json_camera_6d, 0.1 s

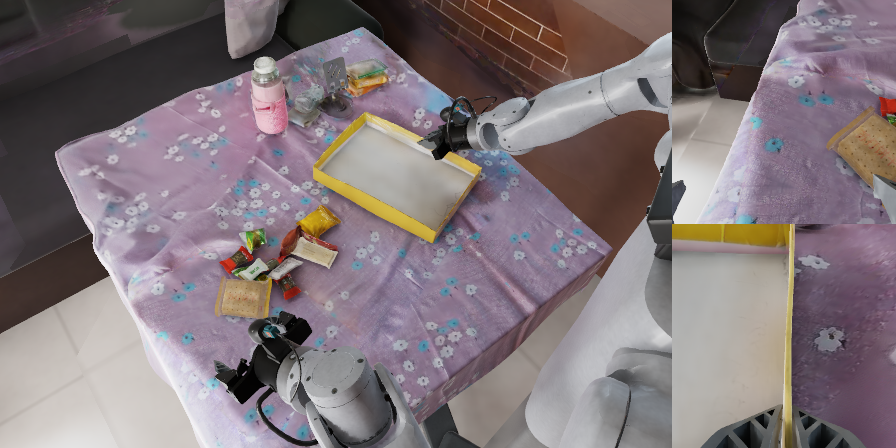R 203 -194 1300, -65 0 76, 57 -66 49, 3. L -143 183 826, -66 -7 75, 63 -59 50, 83. Camera 959, 2 -59 -80
{"right": {"position": [0.203, -0.194, 1.300], "rotation": [-0.502, -0.750, -0.430, 0.566, -0.661, 0.492], "gripper": 0.003}, "left": {"position": [-0.143, 0.183, 0.826], "rotation": [-0.409, -0.802, -0.435, 0.635, -0.593, 0.495], "gripper": 0.083}}

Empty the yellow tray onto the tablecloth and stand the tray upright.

{"right": {"position": [0.202, -0.195, 1.299], "rotation": [-0.499, -0.752, -0.431, 0.567, -0.659, 0.493], "gripper": 0.000}, "left": {"position": [-0.143, 0.183, 0.826], "rotation": [-0.409, -0.802, -0.435, 0.635, -0.593, 0.495], "gripper": 0.083}}
